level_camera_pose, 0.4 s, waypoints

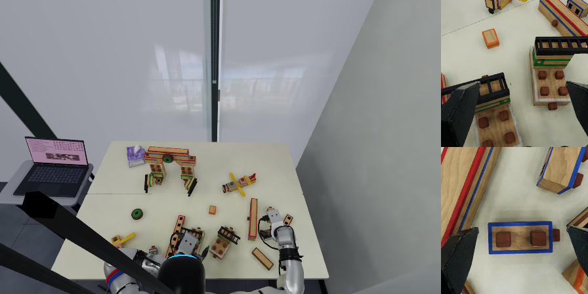R 246 947 379, -12 87 47, 97 0 25, 79. L -63 860 296, 47 51 72, 84 0 -54, 79. Camera 1000, 2 73 68, 100 -2 0
R561737345488587547597500525079 L484715324547551572584500446079

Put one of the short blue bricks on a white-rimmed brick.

R561742346487587548597500525079 L484715324547551572584500446080
